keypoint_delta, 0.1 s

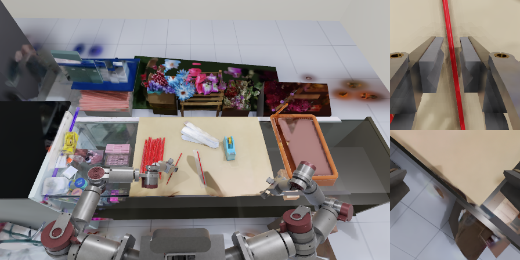R 430 1187 409, -3 96 29, 73 -18 66, 82. L -107 1300 579, 24 88 41, 87 -1 -49, 16. Camera 1325, 2 83 55, 100 -2 0

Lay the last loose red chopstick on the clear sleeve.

R500500500 L500503500503500497496500501
